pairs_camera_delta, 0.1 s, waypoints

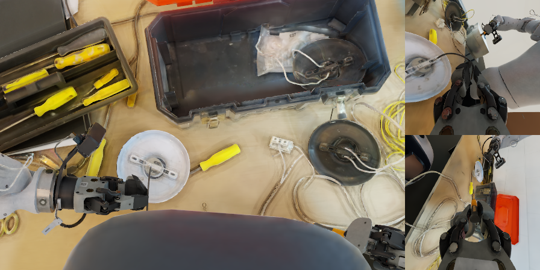R 242 169 828, -87 -16 47, -32 -56 -77, 13. L -106 112 887, 100 8 4, 1 36 -93, 2. Camera 1027, 0 -17 -99

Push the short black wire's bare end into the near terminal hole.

R: position x=+0 y=+0 z=+0 grip=-13 | L: position x=-1 y=+2 z=+9 rotation rx=-1.9 ry=-0.5 rz=-2.0 grip=-1
